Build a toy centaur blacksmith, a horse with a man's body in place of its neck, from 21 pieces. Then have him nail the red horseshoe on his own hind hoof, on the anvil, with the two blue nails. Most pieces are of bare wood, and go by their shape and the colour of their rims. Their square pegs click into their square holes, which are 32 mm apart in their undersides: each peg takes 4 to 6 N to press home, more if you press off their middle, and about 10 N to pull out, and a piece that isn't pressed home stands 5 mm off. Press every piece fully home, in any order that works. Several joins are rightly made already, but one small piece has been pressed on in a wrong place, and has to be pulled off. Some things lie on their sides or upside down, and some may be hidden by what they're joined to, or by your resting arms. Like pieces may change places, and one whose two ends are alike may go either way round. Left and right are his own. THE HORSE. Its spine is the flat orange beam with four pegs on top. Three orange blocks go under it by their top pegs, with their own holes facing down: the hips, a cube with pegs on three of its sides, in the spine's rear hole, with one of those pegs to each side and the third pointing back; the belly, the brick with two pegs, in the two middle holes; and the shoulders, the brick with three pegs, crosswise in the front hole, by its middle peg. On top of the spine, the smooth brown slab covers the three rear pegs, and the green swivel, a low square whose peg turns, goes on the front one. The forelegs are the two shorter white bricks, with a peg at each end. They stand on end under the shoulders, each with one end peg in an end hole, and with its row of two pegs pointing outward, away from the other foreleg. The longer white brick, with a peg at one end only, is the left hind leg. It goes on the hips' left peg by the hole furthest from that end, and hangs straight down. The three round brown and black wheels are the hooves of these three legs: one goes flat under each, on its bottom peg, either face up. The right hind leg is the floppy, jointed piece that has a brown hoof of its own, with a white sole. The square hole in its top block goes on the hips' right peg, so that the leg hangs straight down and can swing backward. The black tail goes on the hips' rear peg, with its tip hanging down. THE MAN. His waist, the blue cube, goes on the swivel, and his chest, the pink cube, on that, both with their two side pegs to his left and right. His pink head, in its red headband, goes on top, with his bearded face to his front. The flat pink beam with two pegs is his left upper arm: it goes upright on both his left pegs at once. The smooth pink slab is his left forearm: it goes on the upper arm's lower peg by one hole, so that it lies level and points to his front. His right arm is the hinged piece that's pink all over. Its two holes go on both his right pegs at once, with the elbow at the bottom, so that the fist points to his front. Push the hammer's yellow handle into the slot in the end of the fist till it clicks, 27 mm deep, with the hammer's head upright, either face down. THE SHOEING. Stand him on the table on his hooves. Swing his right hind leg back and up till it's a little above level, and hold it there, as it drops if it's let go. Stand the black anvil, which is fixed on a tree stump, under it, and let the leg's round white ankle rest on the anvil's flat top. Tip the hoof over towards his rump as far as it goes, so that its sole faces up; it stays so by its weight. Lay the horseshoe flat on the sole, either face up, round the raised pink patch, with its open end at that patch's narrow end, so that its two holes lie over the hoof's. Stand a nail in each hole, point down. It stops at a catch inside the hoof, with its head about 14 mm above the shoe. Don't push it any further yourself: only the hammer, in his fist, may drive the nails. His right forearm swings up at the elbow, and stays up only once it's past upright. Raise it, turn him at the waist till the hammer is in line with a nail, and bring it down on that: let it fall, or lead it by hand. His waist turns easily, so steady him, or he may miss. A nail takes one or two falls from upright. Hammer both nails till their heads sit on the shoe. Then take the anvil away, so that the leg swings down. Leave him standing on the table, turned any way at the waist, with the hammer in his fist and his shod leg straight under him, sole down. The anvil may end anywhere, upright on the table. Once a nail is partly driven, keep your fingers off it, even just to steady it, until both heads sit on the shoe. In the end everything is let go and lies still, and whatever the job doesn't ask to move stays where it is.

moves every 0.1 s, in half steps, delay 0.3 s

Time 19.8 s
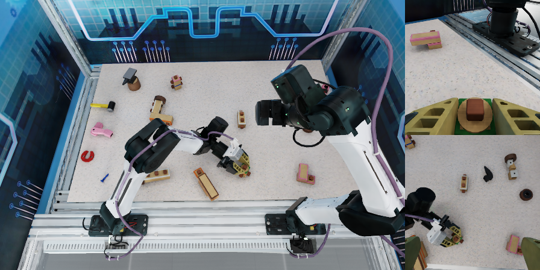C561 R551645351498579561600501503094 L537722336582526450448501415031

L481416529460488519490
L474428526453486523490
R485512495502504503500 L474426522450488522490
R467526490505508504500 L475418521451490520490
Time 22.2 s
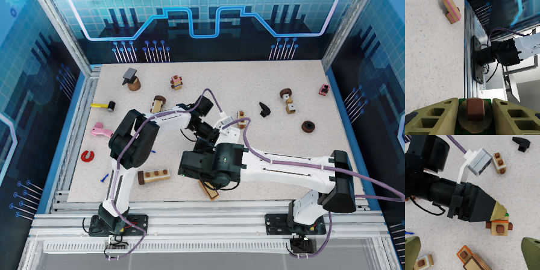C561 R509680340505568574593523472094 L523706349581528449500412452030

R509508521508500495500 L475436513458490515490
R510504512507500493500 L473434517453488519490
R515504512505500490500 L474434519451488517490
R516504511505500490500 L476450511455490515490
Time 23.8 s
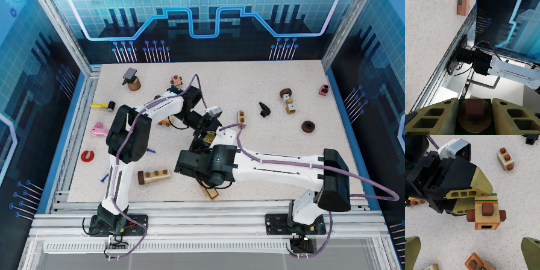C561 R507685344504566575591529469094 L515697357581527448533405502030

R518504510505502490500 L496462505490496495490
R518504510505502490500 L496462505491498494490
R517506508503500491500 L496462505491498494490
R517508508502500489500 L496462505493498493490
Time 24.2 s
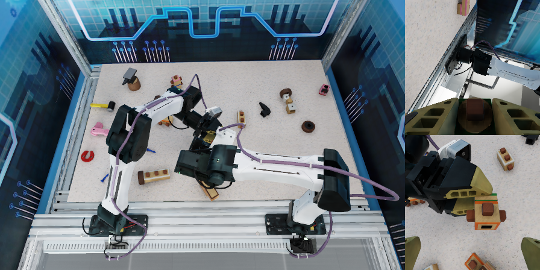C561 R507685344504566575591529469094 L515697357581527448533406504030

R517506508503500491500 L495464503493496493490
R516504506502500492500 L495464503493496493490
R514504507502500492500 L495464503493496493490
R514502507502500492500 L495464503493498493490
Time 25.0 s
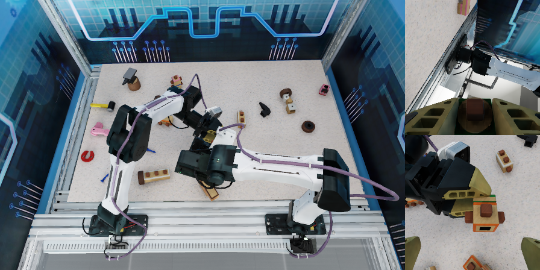C561 R507686344505565576591528469094 L515697357581527448534406505030

R513502506502500492500 L495464503493496493490
R513502506503500493500 L495464503495498492490
R513502506502500492500 L495464503495498492490
R513504506502500492500 L495464503495498492490
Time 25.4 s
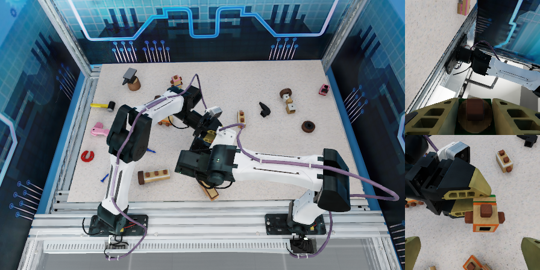C561 R507686344505565576591528469094 L515697357581527448534406505030

R513502506502500492500 L495464503495498492490
R513502506502500492500 L495464503493496493490
R513504506502500492500 L495464503493496493490
R513502506502500492500 L495464503493496493490
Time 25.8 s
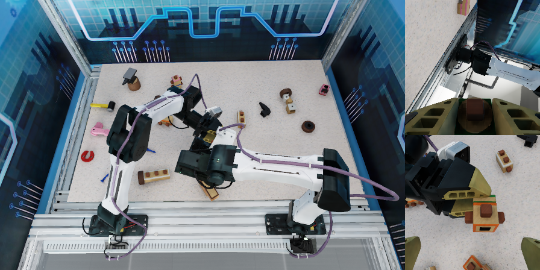C561 R507686344505565576591528469094 L515697357581527448534406504030

R513502506502500492500 L495464503495498492490
R513504506502500492500 L495464503495498492490
R513502506502500492500 L495464503495498492490
R513502506502500492500 L495464503493498493490
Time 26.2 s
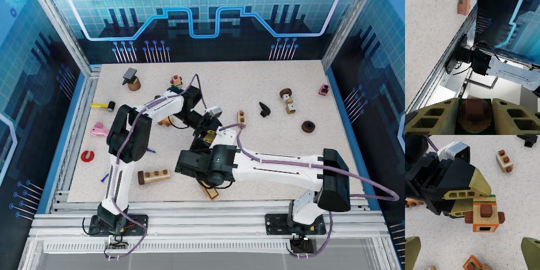C561 R507686344505565576591528469094 L515697357581527448534406505030

R519504507503500491500 L493450504491496489490
R523504509504502488500 L492440505490494488490
R525506510505502485500 L493434507489494486490
R524504511504502488500 L492436505490494488490
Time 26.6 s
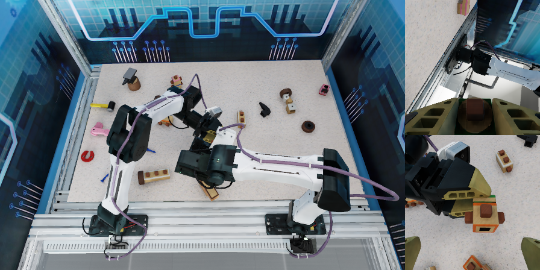C561 R508686344505565576591528469094 L515697357581527448534406504030

R521504508503500486500 L493438504491496489490
R520506506501500487500 L492442503494496490490
R520504506502500489500 L493442504494496490490
R520504506502500489500 L493444504495496489490
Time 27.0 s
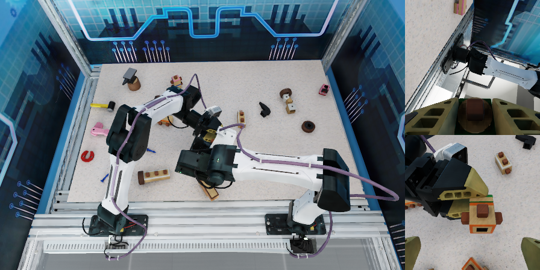C561 R508686345506564576591527469094 L515696357582524448532406507030

R517504504502500489500 L495452503496496491490
R514502503502500492500 L495458503497498492490
R511502502500500493500 L495464503498498494490
R508502502 L497470502501498494490
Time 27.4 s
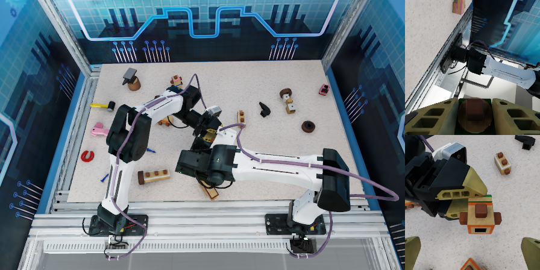C561 R508686345507564576591527469094 L515696357582523448532406508030

R507500500500500496500 L497476502501500497490
R507500500 L497476502
R507500500 L497476502
R507500500 L497476502
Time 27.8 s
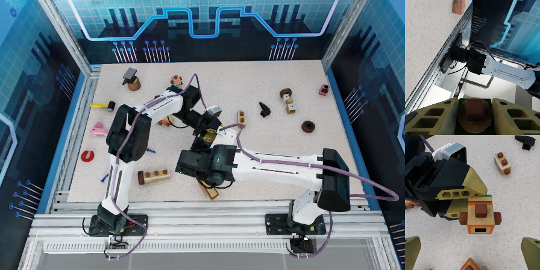C561 R508686345507564576591527469094 L515696357582523448532406508030

R507500500 L497476502
R507500500 L497476502
R507500500 L496478500
R507500500 L497484499
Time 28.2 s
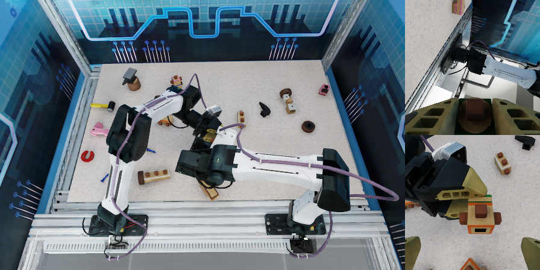C561 R508686345507564576591527469094 L515695357582523448531405507030

R507500500 L497490499
R507500500 L496490500
R506500501 L496490500
R506500501 L497490499
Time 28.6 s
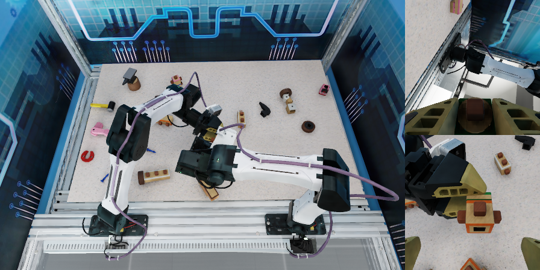C561 R508686345507564576591527469094 L515694357582523448531405507030

L498490501
L498490501
L497490502
L497490502
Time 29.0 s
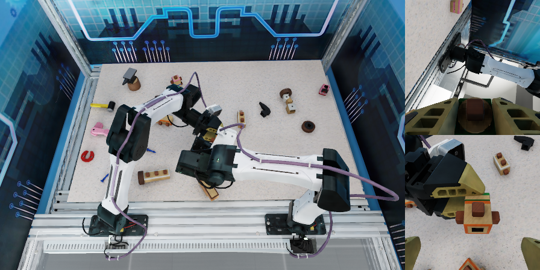C561 R509686345507565576592526469094 L515694357582523448532405507030

L498490501
L498490501
L498490501
L497490502
L498490501
L498490501
L498490501
L498490501
L498490501
L498490501
L498490501
R503506501503500501500 L498490501
R507510500504502500500 L498490501
R509518511 L498490501
R507528519 L498490501
R504530528 L498490501
R496528531 L500490500
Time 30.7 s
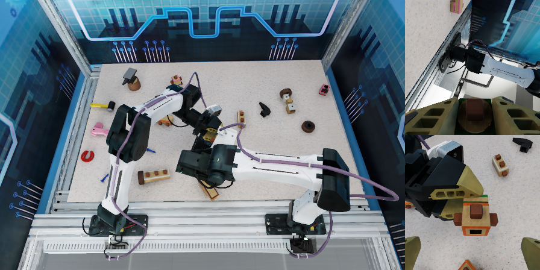C561 R510686345509564576592524469094 L515694357582523448532405507030

R490520521503496508500 L500492500
R489518519503496508500 L500492500
R489518516503496508500 L500490500
R490518518501498509500 L500492500
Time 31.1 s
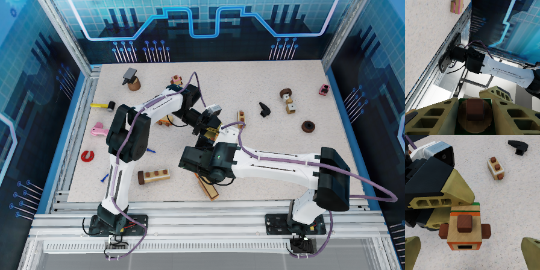C561 R512690349512563576592522468094 L515694357582523448532406508030

R490514511500498507500 L500492500
R489514509500498507500 L499492498
R489518509500496507500 L499492498
R491522513500498507500 L499492498
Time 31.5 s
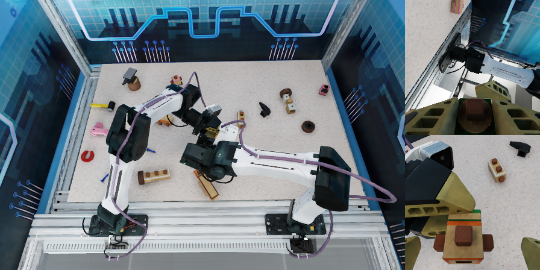C561 R513692352512563577592521468094 L515694357582523448532406508030

R491524513498498508500 L499492498
R489520509498498508500 L501492497
R488518503498496508500 L501492497
R487518499497496507500 L501492497
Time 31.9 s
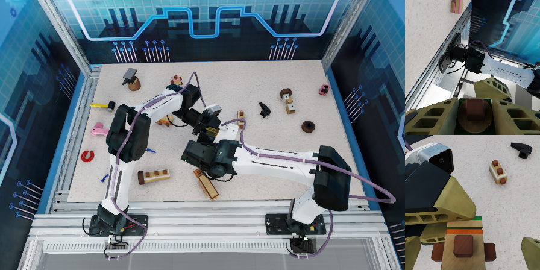C561 R513693354512562577592521468094 L515694357582523448532406508030

R486516497497496507500 L501492497
R488514496497498507500 L501492497
R488514496498498508500 L501492497
R488514496497498509500 L501492497
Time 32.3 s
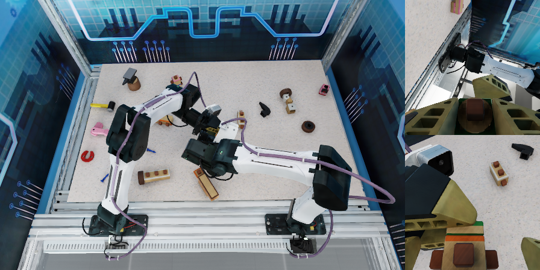C561 R513693355512562578592522469094 L515694357582523448532406508030

R489514498497498509500 L501492497
R488514496497498507500 L501492497
R488514496498498508500 L499492498
R488516496497498507500 L501492497
R488516496497498507500 L501492497
R488516496497498507500 L501492497
R488514496497498507500 L501492497
R488516496497498507500 L499492498
R491516497497498507500 L499492498
R491516497497498507500 L501492497
R491514497496498505500 L501492497
R491512497496498505500 L501492497
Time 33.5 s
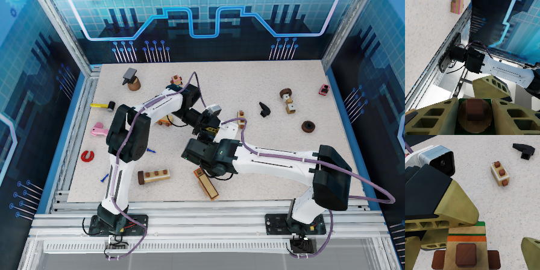C561 R513693356511562578592523469094 L515694357582523448532406508030

R491512497496498505500 L499492498
R491512497496498505500 L499492498
R491512497496498505500 L501492497
R492512495496498505500 L499492498
R495510496 L499492498
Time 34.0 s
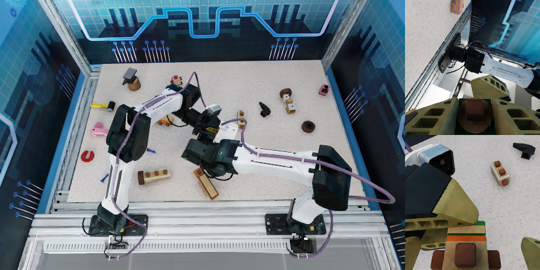C561 R512694356511562578592523469094 L515694357582523448532406508030

R498508497 L499492498
R497504499 L499492498
L499492498
L501492497
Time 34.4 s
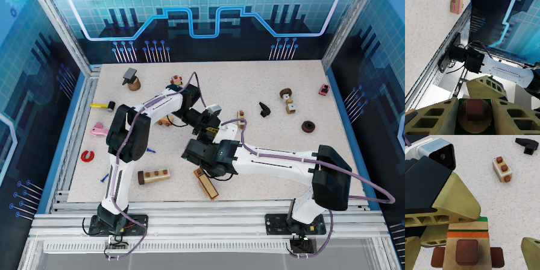C561 R512695355510563577592524469094 L515694357582523448532406509030

L499492498
R500502500500500500460 L499494498
R502502499500500500460 L499494498
R502502499500500500466 L499494498
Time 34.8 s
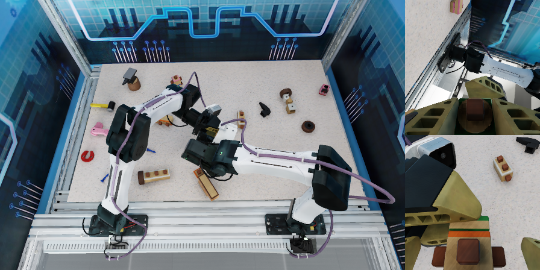C561 R511695355509563577592524469094 L515694357582523448532406509030

R502502499500500500486 L499494498
R502502499500500500488 L499494498
R502502499500500500488 L499494498
R502502499500500500488 L501494497
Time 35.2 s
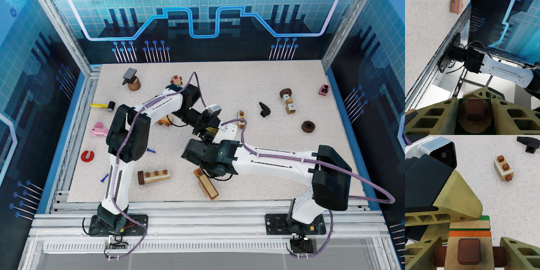C561 R511695355509563577592525469054 L515694357582523448532406509030

L499494498
L499494498
L501494497
L501492497
L501492497
L501492497
L501492497
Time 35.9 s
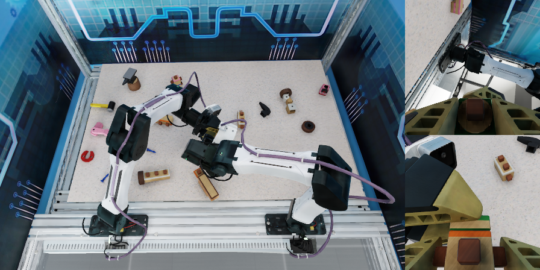C561 R511695355509563577592525469053 L515694357582523448532406508030

L501492497
L501492497
L501492497
L501492497
L501492497
L501492497
L501492497
L501492497
L501492497
L501492497
L501492497
L501492497
L501492497
L501492497
L501492497
L501492497
L501492497
L501492497
R494494499501498502490 L501500502503500498490
R486490497502498506490 L502506506507500500490
R481484496503496508490 L501514509510500501490
R475480497503496512490 L500522512513500501490
R475480497503496512490 L500520512513500501490
R477480498503496512490 L500520512513500501490
R477480498503496512490 L500520512511500502490
R477480498503496512490 L500520512511500502490
R471482488500492512490 L500524522517498501490
R465486479497488514490 L498526534521496499490
R458488472493486514490 L496528543525494498490
R453490464491482515490 L494532554529492498490
R453492464491482515490 L496532553529492498490
R450492459489480516490 L494534561533492496490
R446494454486478516490 L494536568536490496490
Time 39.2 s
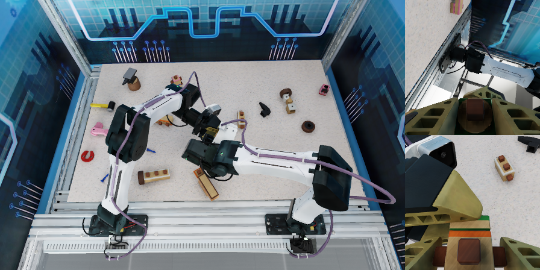C561 R511695355508563577592526469053 L515694357582523448532405508030

R442496450485478517490 L493538574537490495490
R442496450485478517490 L493538574537490495490
R439496446483476518490 L491538579539488494490
R434498442481474519490 L493540585542488495490
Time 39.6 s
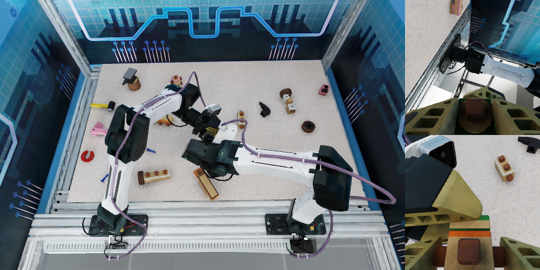C561 R511695355508563577592526470053 L515693358582523449531405507030

R431498437480472520490 L492542591543488494490
R429500434478472521490 L489542595545486492490
R429500434480472520490 L491542594545486492490
R429500434480472520490 L491542594545486492490
R453492464487484518490 L496538564531492499490
R477484493496496512490 L508540531518498505490
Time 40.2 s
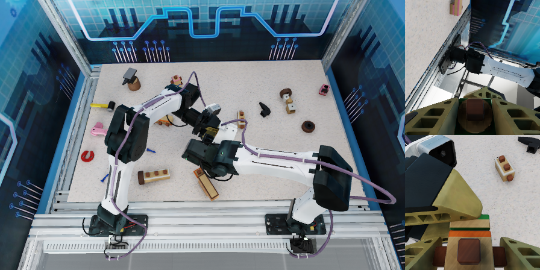C561 R509695353505565576592526472053 L514694360584524451529404503030

R482480502500498512490 L512540519513500509490
R483478504502500511490 L511542517511500510490
R484476505502500511490 L511542517511500510490
R486476504504500509490 L511542517511500510490
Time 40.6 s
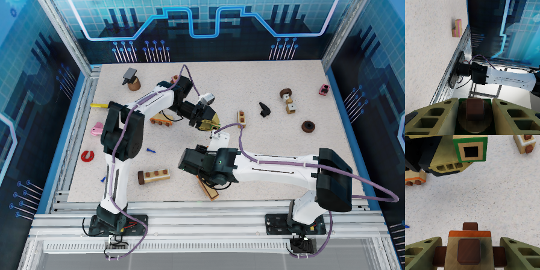C561 R503698346495571570594527479053 L511693368588525459524403493030

R484476505504500509490 L511542517511500510490
R484476505504500509490 L511542517509500511490
R485476507504500509490 L511542517509500511490
R485476507504500509490 L509540513508500509490
R484476505504500509490 L508544512505500508490
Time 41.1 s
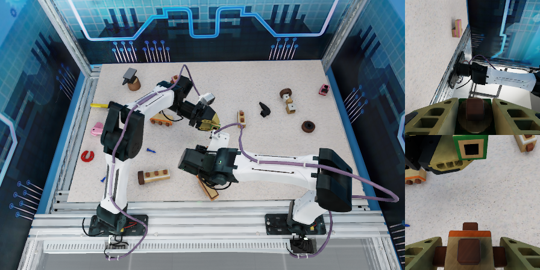C561 R503698346495572569594527479053 L511693369588525459524403493030

R484476505504500509490 L506544510505500508490
R485476507504500509490 L508544509504500509490
R485476507504500509490 L508544509504500509490
R484476505504500509490 L507544507504500509490
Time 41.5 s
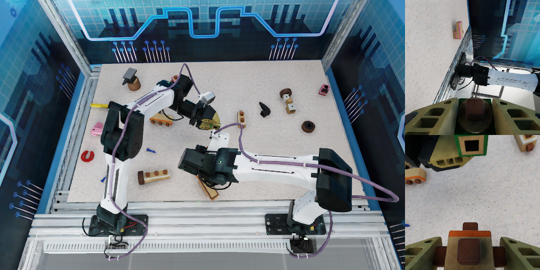C561 R503698346495572569594527479053 L512693369588526460524403491030

R485476507504500509490 L507544507502500511490
R485476507504500509490 L507544507502500511490
R485476507504500509490 L507544507502500511490
R487476506504500509490 L507542507502500511490
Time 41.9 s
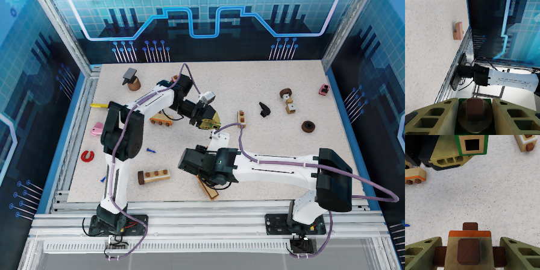C561 R503698346495572569594527479053 L512693370588526460524403490030

R487476506504500509490 L507542507501500509490
R487476506504500509490 L507542507501500509490
R487478506504500509490 L507542507501500509490
R487480506503500508490 L507542507501500509490
R487480506503500508490 L507542507501500509490
R487480506503500508490 L506540506501500509490
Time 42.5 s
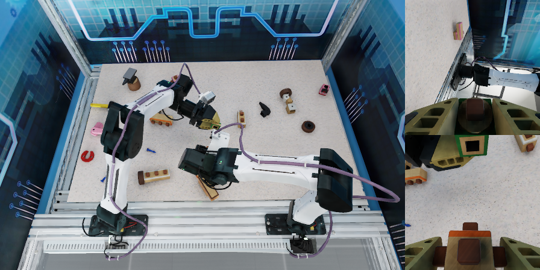C561 R503698346494572569594528479053 L512693370588526460524403490030

R487480506503500508490 L503528505502500506490
R487480506503500508490 L500512504
R487480506503500508490 L500504504
R489482505504500507490 L500504504
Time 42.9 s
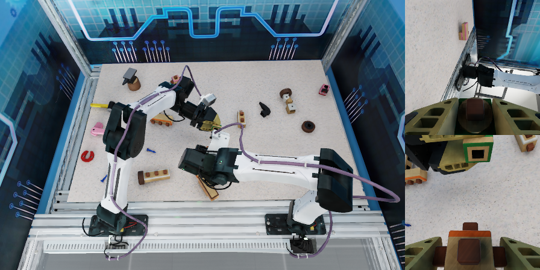C561 R503698346494572569594528479053 L512698370587529460527404490030

R492486505503500505490 L500502504
R493492504 L500502504
R493494504 L500502504
R495494503 L500502504
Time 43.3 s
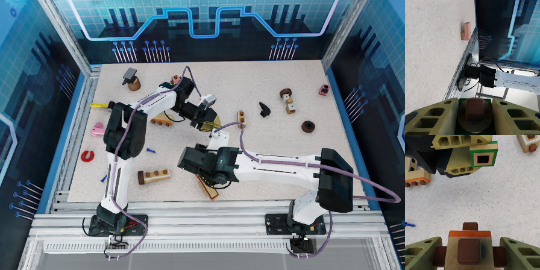C561 R502696346493571570593530479053 L513698370587529460527404490030

R495496503 L500502504
R495496503
R495496503
R495496503
R495496503
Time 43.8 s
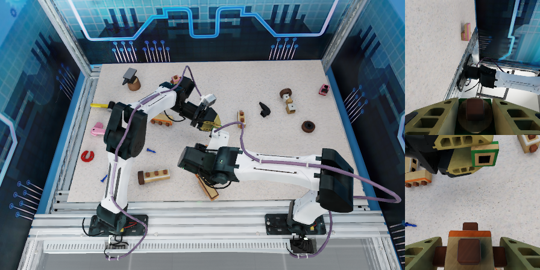C561 R502696346492571570593530480053 L513698370587529460528404489030

R495496503
R497496502
R498498504
hold
